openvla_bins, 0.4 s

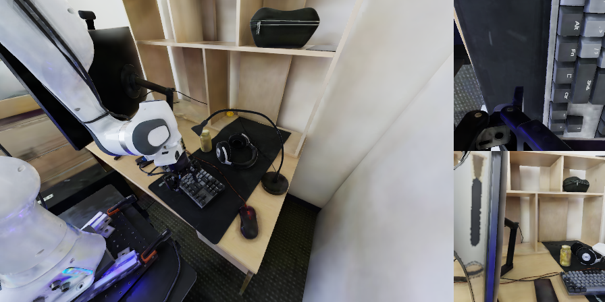R -157 147 595, 17 85 51, 68 -47 56, 73. Camera 554, 0 -76 -65

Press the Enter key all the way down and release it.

128 128 129 128 128 128 208
